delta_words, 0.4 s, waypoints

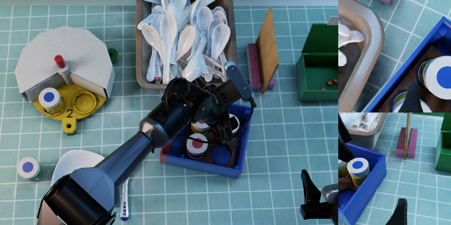R 292 843 176, -17 47 87, 98 0 20, 69. L 116 923 323, 38 90 20, 46 1 -89, 52. Camera 1034, 0 94 33, 100 0 0

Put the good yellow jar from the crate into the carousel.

R tipaway 0 open 1 L right 15 down 2 near 7 cw 4 close 1
